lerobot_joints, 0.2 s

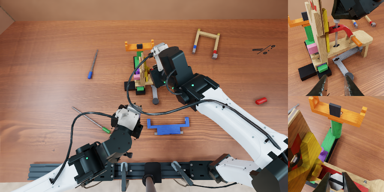R joints 34 88 64 -20 5 5, 369 -21 191, 64 32 -70, 45 -90 0, 15. L joints -61 45 20 1 -33 -12, 216 54 190, 85 -40 -35, -43 -90 -2, 21. Camera 62 30 787, 31 0 -95, -1 -100 0
{"right_j1.pos": 33.9, "right_j2.pos": 87.9, "right_j3.pos": 64.3, "right_j4.pos": -20.3, "right_j5.pos": 4.9, "right_j6.pos": 5.0, "right_grip.pos": 16, "left_j1.pos": -61.4, "left_j2.pos": 44.5, "left_j3.pos": 19.8, "left_j4.pos": 0.6, "left_j5.pos": -32.9, "left_j6.pos": -12.3, "left_grip.pos": 22}

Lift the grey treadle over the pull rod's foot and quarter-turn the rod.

{"right_j1.pos": 33.9, "right_j2.pos": 89.3, "right_j3.pos": 62.8, "right_j4.pos": -18.4, "right_j5.pos": 4.9, "right_j6.pos": 4.8, "right_grip.pos": 0, "left_j1.pos": -61.4, "left_j2.pos": 44.5, "left_j3.pos": 19.8, "left_j4.pos": 0.6, "left_j5.pos": -32.9, "left_j6.pos": -12.3, "left_grip.pos": 22}
